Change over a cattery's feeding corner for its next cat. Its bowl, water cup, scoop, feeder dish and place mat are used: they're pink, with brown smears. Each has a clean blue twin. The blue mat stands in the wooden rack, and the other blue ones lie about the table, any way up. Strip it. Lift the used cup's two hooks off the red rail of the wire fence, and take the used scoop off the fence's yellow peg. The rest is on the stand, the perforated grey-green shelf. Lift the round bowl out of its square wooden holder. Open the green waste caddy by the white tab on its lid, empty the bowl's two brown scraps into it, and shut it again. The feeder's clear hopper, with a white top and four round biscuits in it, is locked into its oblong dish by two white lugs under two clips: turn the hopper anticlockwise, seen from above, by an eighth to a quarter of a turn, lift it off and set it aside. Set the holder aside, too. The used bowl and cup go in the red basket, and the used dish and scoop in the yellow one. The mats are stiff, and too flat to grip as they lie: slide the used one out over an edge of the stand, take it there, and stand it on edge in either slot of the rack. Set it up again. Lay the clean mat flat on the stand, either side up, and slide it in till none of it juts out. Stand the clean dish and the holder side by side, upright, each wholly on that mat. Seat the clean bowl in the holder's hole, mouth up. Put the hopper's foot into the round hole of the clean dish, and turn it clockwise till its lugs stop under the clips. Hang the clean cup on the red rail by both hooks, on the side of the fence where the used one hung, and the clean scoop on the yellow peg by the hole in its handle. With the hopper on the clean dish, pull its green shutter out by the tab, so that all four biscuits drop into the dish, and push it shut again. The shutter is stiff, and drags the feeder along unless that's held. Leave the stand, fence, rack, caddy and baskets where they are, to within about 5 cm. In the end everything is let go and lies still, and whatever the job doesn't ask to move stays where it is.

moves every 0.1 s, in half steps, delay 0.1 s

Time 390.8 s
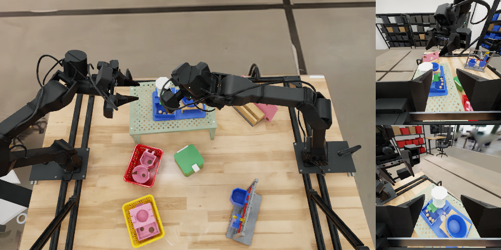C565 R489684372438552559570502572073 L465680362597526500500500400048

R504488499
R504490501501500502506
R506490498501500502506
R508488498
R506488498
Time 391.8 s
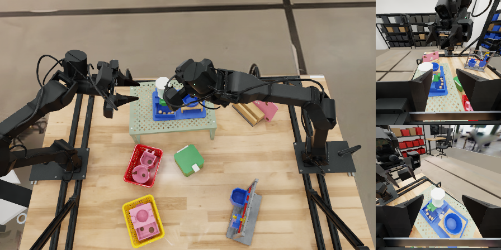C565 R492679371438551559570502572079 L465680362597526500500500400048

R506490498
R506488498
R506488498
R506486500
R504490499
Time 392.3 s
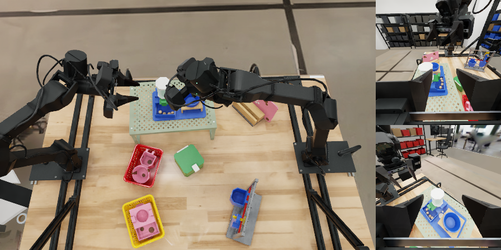C565 R493677370438551559569502572079 L465680362597526500500500400048

R502494499
hold
hold
hold
hold
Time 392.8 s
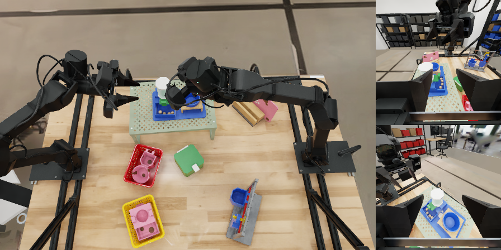C565 R494676370438551559569502572079 L465680362597526500500500400048

hold
hold
hold
hold
hold
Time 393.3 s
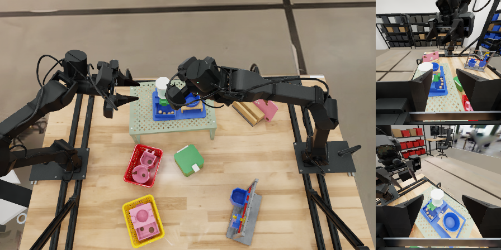C565 R494676370437551559569502572079 L465680362597526500500500400048

hold
hold
hold
hold
hold
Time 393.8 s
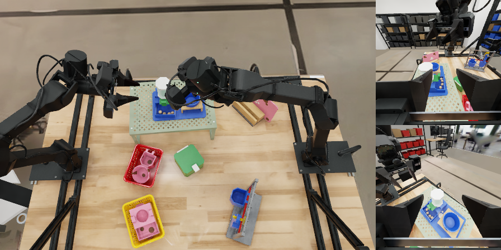C565 R494676370437551559569502572079 L465680362597526500500500400048

done
